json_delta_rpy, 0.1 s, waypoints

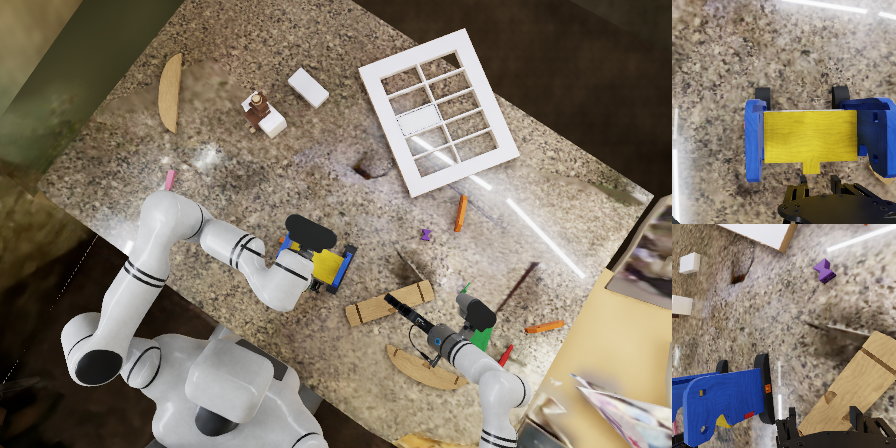R 307 -217 74, 12 61 -78, -6 -79 -62, 61. L 255 0 125, -2 -1 -100, 4 -100 1, 31. Camera 292 -54 1163, 10 5 -99, 48 -88 1

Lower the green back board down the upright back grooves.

{"right": {"position": {"x": 15.3, "y": -48.6, "z": 0.0}, "rotation": {"roll": -5.2, "pitch": 0.4, "yaw": 1.9}, "grip": 1.00}, "left": {"position": {"x": -3.5, "y": -1.9, "z": 4.0}, "rotation": {"roll": 0.3, "pitch": 0.4, "yaw": 0.0}, "grip": 0.52}}
